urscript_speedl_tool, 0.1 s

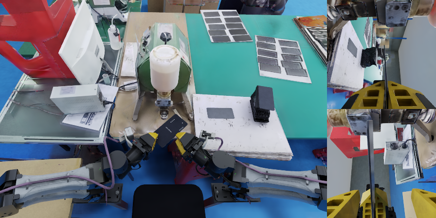R 76 633 276, -73 5 68, 6 100 -1, 57. L -18 618 280, 67 2 75, 1 -100 1, 2. Camera 868, 2 84 55, 100 -2 0

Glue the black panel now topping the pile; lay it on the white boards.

speedl(in_tool([0.000, 0.003, 0.020, 0.00, 0.00, 0.00]), a=5) # right
rq_move(104) # right
speedl(in_tool([0.000, 0.000, 0.000, 0.00, 0.00, 0.00]), a=5) # left
rq_move(255) # left
